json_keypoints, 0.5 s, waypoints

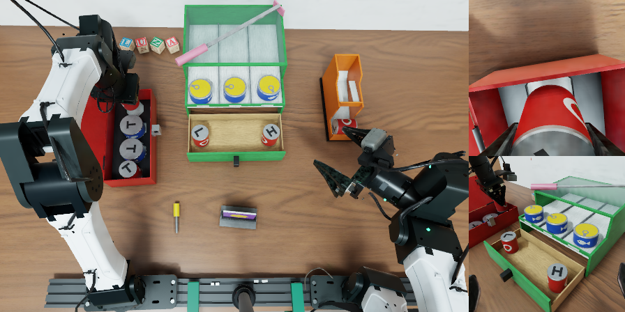R 277 -168 236, 66 73 -21, 74 -67 1, 93. L 464 300 84, 18 -1 -98, -8 -100 -1, 44. Camera 72 39 785, 32 -2 -95, 0 -100 3
{"right": {"points": [197.9, -254.6, 260.2, 234.6, -129.6, 235.1, 318.9, -205.5, 236.1]}, "left": {"points": [442.6, 300.8, 202.3, 461.9, 268.2, 84.1, 466.9, 331.5, 84.5]}}

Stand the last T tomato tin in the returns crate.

{"right": {"points": [197.9, -254.6, 260.3, 234.6, -129.6, 235.1, 318.9, -205.8, 236.1]}, "left": {"points": [442.0, 302.5, 202.8, 461.9, 290.6, 84.6, 463.4, 310.5, 84.6]}}
